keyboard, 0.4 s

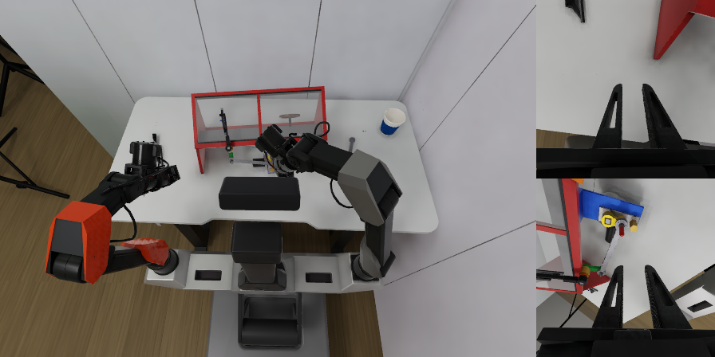R 11 737 450, -20 88 43, 34 47 -81, 23. L -324 768 442, 1 78 62, 97 -17 19, 21. Camera 892, -1 87 48, 100 2 0

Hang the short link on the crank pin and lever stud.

R> d42 r1 w40 i2 q8 l7 L> x1
